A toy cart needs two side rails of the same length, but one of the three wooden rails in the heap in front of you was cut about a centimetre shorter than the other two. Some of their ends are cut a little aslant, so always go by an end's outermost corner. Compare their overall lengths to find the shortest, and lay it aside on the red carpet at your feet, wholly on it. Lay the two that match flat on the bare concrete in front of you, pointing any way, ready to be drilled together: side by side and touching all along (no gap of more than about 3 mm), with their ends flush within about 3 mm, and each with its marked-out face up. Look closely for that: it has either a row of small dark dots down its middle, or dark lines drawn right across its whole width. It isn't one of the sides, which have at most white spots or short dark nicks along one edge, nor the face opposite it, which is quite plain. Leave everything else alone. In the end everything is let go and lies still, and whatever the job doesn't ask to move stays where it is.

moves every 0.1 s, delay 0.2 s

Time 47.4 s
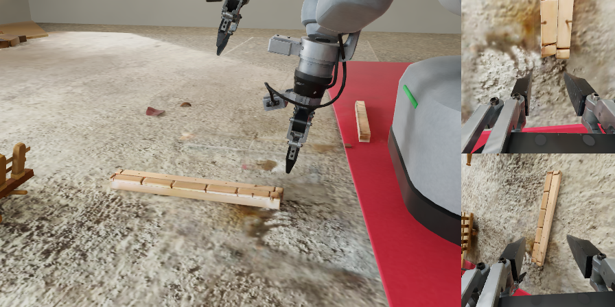C522 R491535495467582452497550587053e591451578 L528585442483598504525500597039e542483352

L504501498
L503500499
L503500499
L503500499
L502500499
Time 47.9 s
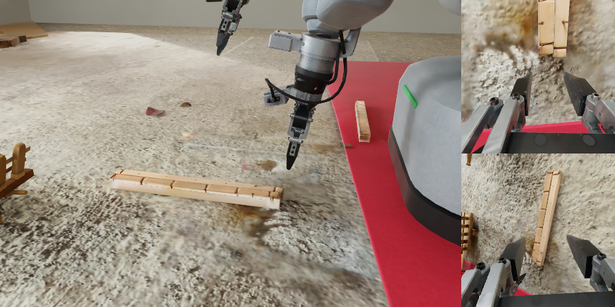C522 R491535495467582452497550587053e591451578 L528584442483598505526500597039e542484352

hold
hold
hold
hold
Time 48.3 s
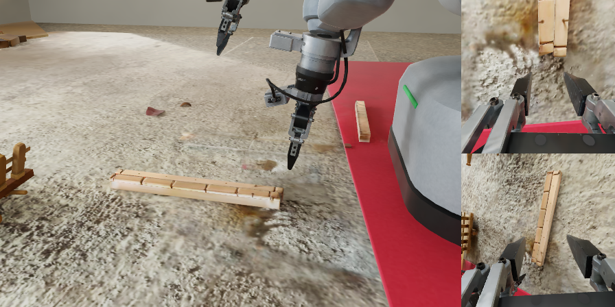C522 R491535495467582452497550587053e591451578 L529584442483598505526500597039e542483352

hold
hold
hold
hold
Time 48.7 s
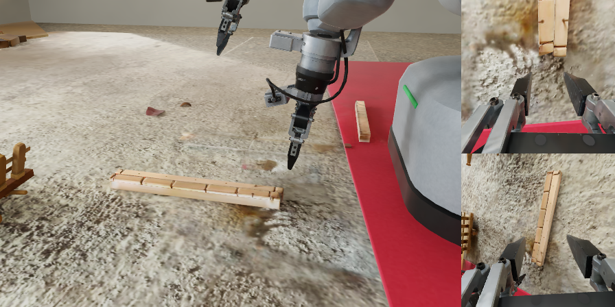C522 R491535495467582452497550587053e591451578 L529584442483598505526500597039e542483352

hold
hold
hold
hold
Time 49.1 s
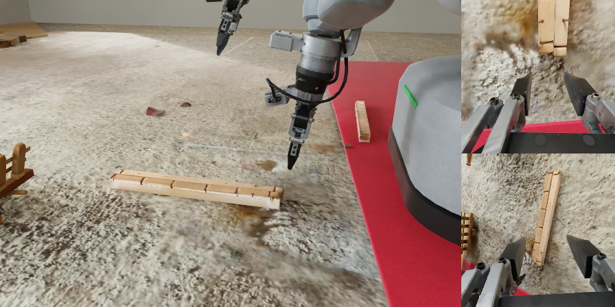C522 R491535495467582452497550587053e591451578 L529584442483598505526500597039e542483352

hold
hold
hold
hold
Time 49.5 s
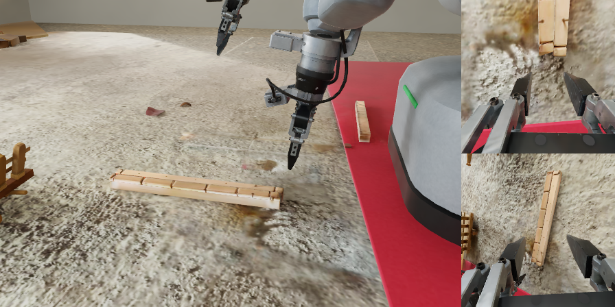C522 R491535495467582452497550587053e591451578 L529584442483598505526500597039e542483351

done
